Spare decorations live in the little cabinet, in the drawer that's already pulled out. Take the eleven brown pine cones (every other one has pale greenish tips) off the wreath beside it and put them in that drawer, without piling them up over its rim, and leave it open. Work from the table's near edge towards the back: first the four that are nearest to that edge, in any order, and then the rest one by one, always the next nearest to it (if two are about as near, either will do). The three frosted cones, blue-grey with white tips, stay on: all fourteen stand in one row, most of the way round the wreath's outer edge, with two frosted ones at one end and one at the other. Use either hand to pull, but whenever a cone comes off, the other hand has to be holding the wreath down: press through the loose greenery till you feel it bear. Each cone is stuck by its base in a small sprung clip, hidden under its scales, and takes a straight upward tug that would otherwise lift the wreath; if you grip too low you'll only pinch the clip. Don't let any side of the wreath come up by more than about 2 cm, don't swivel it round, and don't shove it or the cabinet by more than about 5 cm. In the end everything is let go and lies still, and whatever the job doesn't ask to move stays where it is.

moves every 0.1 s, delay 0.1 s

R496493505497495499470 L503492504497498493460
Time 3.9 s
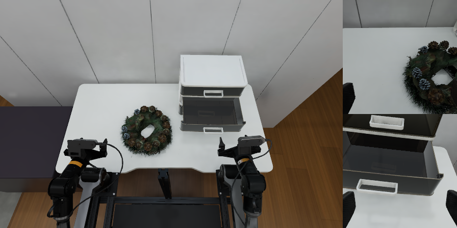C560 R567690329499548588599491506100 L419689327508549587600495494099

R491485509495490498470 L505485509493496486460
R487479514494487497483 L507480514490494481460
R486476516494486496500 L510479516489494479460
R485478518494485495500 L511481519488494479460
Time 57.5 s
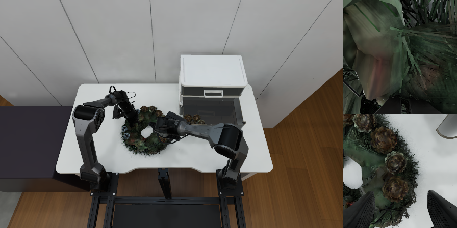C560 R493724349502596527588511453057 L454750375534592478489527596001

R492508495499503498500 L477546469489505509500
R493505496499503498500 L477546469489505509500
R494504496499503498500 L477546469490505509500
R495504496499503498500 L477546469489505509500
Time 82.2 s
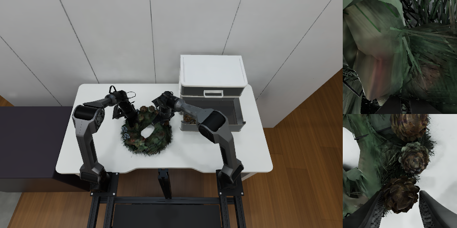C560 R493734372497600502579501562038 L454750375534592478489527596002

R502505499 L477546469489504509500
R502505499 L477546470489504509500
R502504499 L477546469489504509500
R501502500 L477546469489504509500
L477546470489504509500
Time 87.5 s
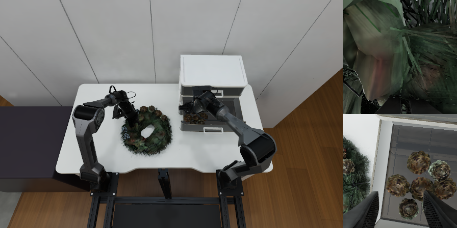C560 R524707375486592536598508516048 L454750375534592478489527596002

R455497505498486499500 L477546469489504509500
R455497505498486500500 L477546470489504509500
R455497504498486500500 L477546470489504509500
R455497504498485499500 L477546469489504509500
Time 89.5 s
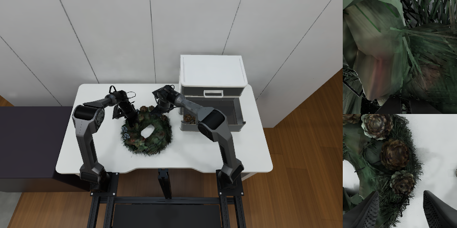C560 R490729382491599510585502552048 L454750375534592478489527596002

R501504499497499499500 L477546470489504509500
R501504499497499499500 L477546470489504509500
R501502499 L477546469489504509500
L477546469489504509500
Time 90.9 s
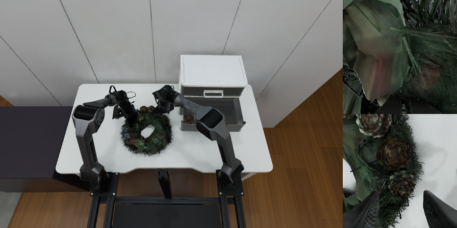C560 R490733381493600506585502553048 L454750375534592478489527596002

R500524501 L477546469489504509500
R499522501 L477546469489504509500
R499517501 L477546470489504509500
R500513501 L477546470489504509500
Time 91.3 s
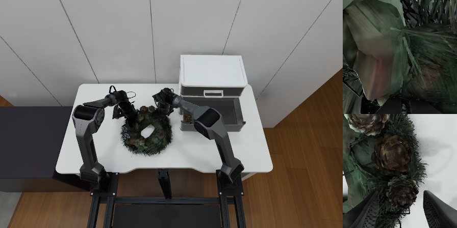C560 R490739381494600505585502553048 L454750375534592478489527596002

R500508501500500500460 L477546469489504509500
R500506501500500500460 L477546470490504509500
R500505501500500500467 L477546470489504509500
R500505500500501500471 L477546470489504509500
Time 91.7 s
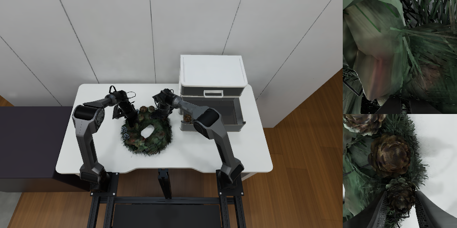C560 R490740381494600505585502553030 L454750375534592478489527596002

R500505501500501500471 L477546470489504509500
R500505500500500500471 L477546469489504509500
R500490500 L477546469489504509500
R500476500 L477546469489504509500
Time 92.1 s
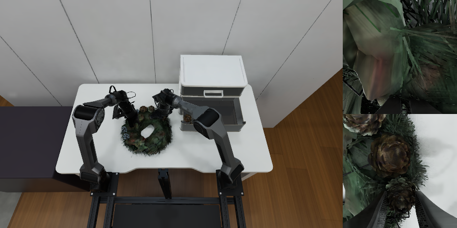C560 R490740382494600505585502553030 L454750375534592478489527596002

R500477500 L477546469489504509500
R499480500 L477546470489504509500
R499484500 L477546470490504509500
R498484501 L477546469490504509500
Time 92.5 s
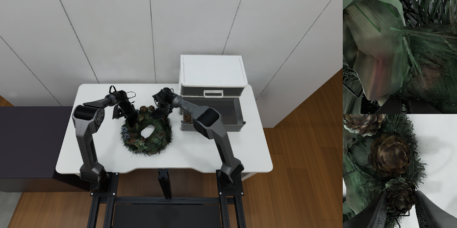C560 R491739382495600504585502553030 L454750375534592478489527596002

R498484501 L477546470489504509500
R498484501 L477546470489504509500
R498485500 L477546469489504509500
R499486500 L477546469489504509500
R499493500 L477546470489504509500
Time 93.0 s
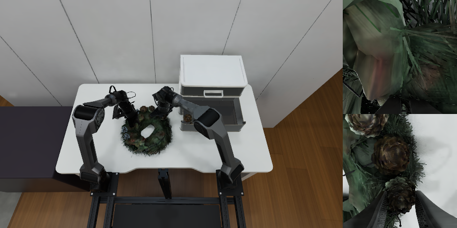C560 R490733382493600506585502553030 L454750375534592478489527596002

R501505499 L477546470490504509500
R502509498 L477546469489504509500
R501509498 L477546470489504509500
R501508498 L477546469489504509500
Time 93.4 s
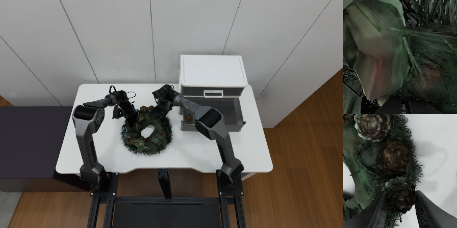C560 R490733383493600507585503553030 L454750375534592478489527596002

R501507498 L477546470489504509500
R501504499 L477546470490504509500
R501502499 L477546470490504509500
L477546469489504509500
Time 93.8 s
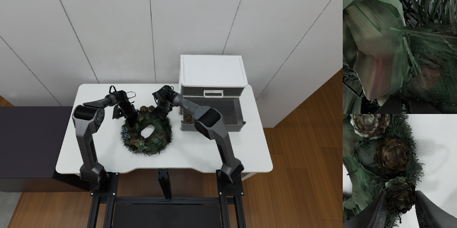C560 R490734382494600505585502553030 L454750375534592478489527596002

L477546470489504509500
L477546470489504509500
L477546470490504509500
R500485501503501502490 L477546470490504509500
R500471501505501504490 L477546470489504509500
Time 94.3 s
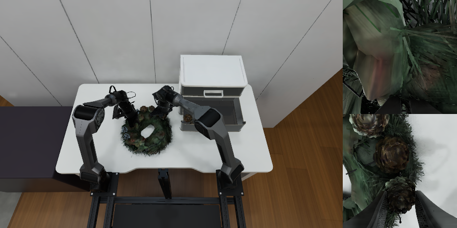C560 R491734382494600505585502553030 L454750375534592478489527596002

R499449501509500508490 L477546469489504509500
R499433502512500511490 L477546470489504509500
R504428500516501514490 L477546470489504509500
R508430499518501516490 L477546469489504509500
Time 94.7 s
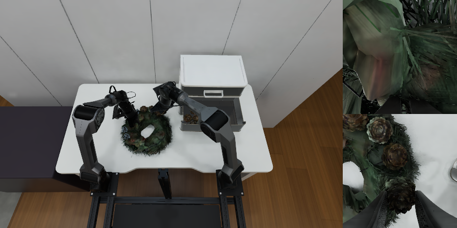C560 R491716382484597516585505553030 L454750375534592478489527596002

R520449497514504513490 L477546470489504509500
R529466496510506510490 L477546470489504509500
R536479495506509507490 L477546470490504509500
R540487495504510505490 L477546470489504509500
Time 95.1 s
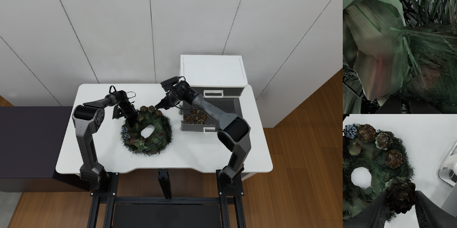C560 R500704379475593528586509550030 L454750375534592478489527596002

R540491495502510505490 L477546469489504509500
R540493494501509504490 L477546470489504509500
R540494494501509504490 L477546470489504509500
R540494493501509504490 L477546469489504509500
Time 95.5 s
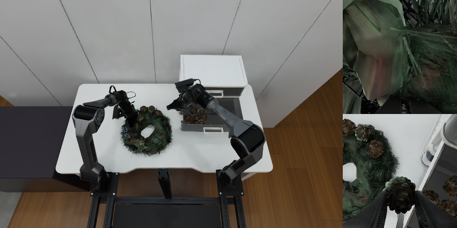C560 R514702376476592530591511539030 L454750375534592478489527596002

R539495493502508503490 L477546470490504509500
R539495493502508503490 L477546470489504509500
R540495493501508503490 L477546469489504509500
R540495493501508503490 L477546470489504509500
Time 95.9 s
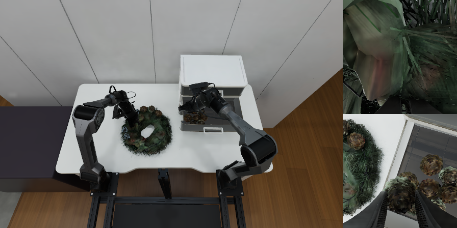C560 R528702372477592531595513529030 L454750375534592478489527596002

R540496492501508503490 L477546470489504509500
R541496491500508502490 L477546470489504509500
R541497490500507502490 L477546470490504509500
R538507490496506501490 L477546470490504509500
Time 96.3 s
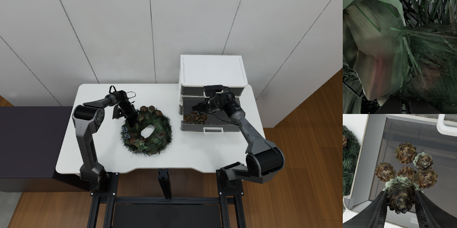C560 R542701370478592533597516519030 L454750375534592478489527596002

R534518490493506500490 L477546469489504509500
R531525490490505499490 L477546470489504509500
R520533493489503498490 L477546469489504509500
R509539497488501498490 L477546470489504509500
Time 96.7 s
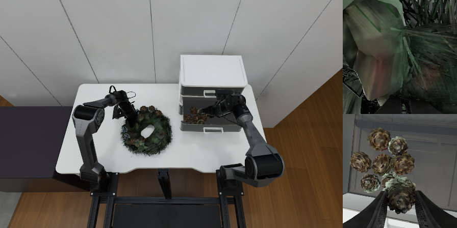C560 R552708366481595526598517511030 L454750375534592478489527596002

R502543499487500498490 L477546470489504509500
R501538502493500498490 L477546470489504509500
R501532504 L477546470490504509500
R501521505 L477546470489504509500
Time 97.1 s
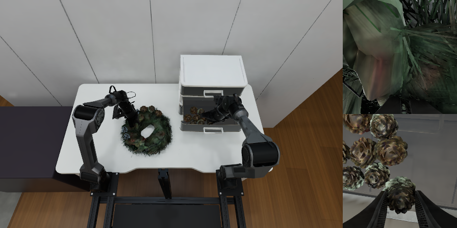C560 R553721365483598514598516508030 L454750375534592478489527596002

R500512505 L477546470489504509500
R500505505502499500514 L477546470490504509500
R500502505501499500512 L477546470490504509500
R500501504501499500510 L477546470489504509500
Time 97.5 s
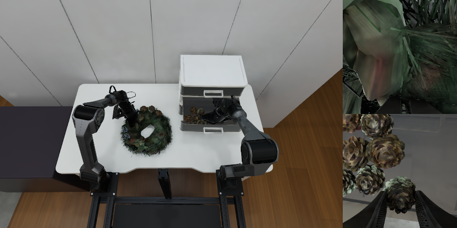C560 R553724365483598514598516508040 L454750375534592478489527596002

R499501504 L477546470489504509500
R499500504 L477546470489504509500
R499500504 L477546470489504509500
R499490502502500500500 L477546469489504509500
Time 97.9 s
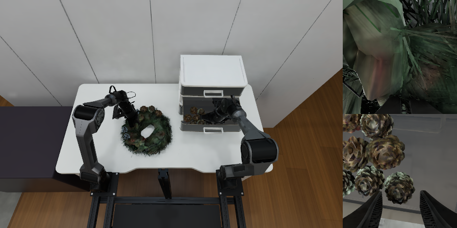C560 R553724365483598514598516509040 L454750375534592478489527596002

R500479501503500501500 L477546470490504509500
R491458500505496500500 L477546470489504509500
R482442498507492500500 L477546470489504509500
R471455498506486498517 L477546470490504509500
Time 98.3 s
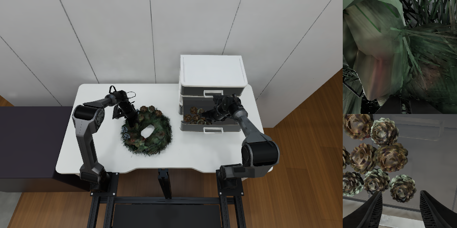C560 R550714367481596519598516514040 L454750375534592478489527596002

R465475499504483496517 L477546469489504509500
R461492501503480494509 L477546469489504509500
R460498502503480494500 L477546470489504509500
R460499503503480494500 L477546470489504509500
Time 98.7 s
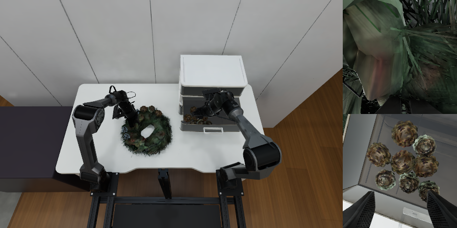C560 R537709367480596519593512536056 L454750375534592478489527596002

R460498505504480494500 L477546469489504509500
R460498507505480495500 L477546470490504509500
R459498507506479495500 L477546470490504509500
R459498507506479495500 L477546469489504509500
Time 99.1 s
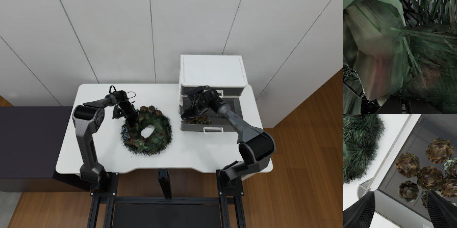C560 R523709368481597517583506556056 L454750375534592478489527596002

R458497507506478495500 L477546470489504509500
R459500510505479495500 L477546470489504509500
R459504512505480494500 L477546469489504509500
R466506511504484495500 L477546470490504509500
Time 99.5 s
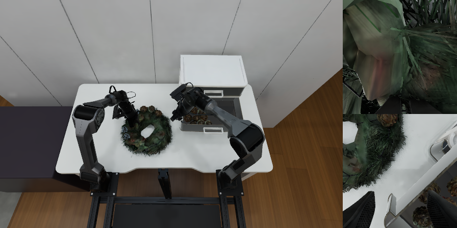C560 R509710370481597518567500574056 L454750375534592478489527596002

R471512514502490495500 L477546470490504509500
R474518518500495496500 L477546470489504509500
R474521521500498497500 L477546470489504509500
R475523522499499497500 L477546470490504509500
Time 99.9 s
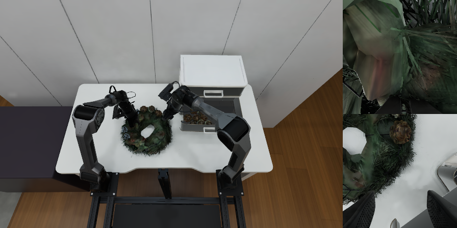C560 R499717375483597515560498580056 L454750375534592478489527596002

R475523523 L477546470489504509500
R477521522500500498500 L477546469489504509500
R484514516 L477546470489504509500
R486511514 L477546470489504509500
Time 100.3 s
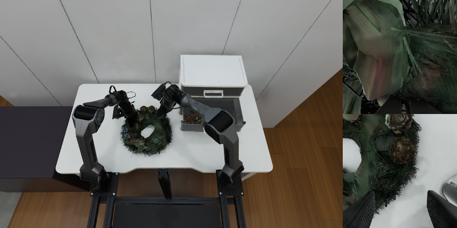C560 R491725382485598513559498581056 L454750375534592478489527596002

R488509512501501499500 L477546470490504509500
R489508511500501499500 L477546470490504509500
R491507510 L477546470489504509500
R493505507 L477546470489504509500
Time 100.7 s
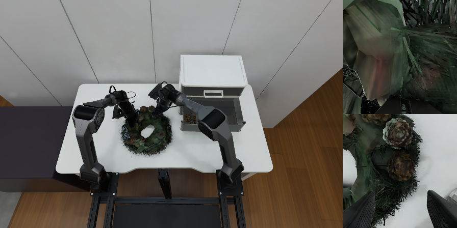C560 R487730385485598513559498580056 L454750375534592478489527596002

R495503505 L477546470489504509500
R496502504500500498500 L477546470490504509500
R496502504 L477546470490504509500
R496502504 L477546470489504509500
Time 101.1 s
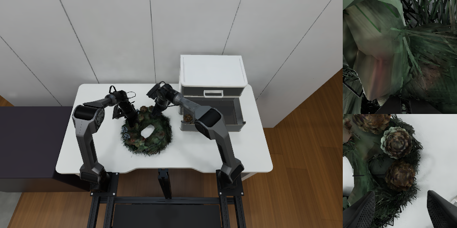C560 R485732387486598513559498581056 L454750375534592478489527596002

R496502504 L477546470489504509500
R498500502 L477546470490504509500
R500498501 L477546470490504509500
R501496500 L477546470489504509500
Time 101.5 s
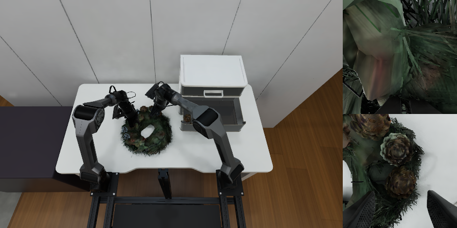C560 R484733388486598512559498581056 L454750375534592478489527596002

R502496500 L477546470489504509500
R502496500 L477546470489504509500
R502496500 L477546470490504509500
R501496500 L477546470489504509500
R501497500 L477546470489504509500
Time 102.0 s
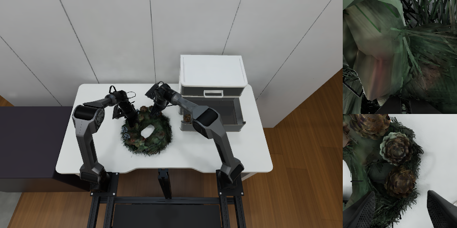C560 R484733388487598513559497581056 L454750375534592478489527596002

R500498500 L477546470490504509500
L477546470490504509500
L477546470489504509500
L477546470489504509500
R498512502 L477546470490504509500
R496523504 L477546470490504509500
R496526505 L477546470489504509500
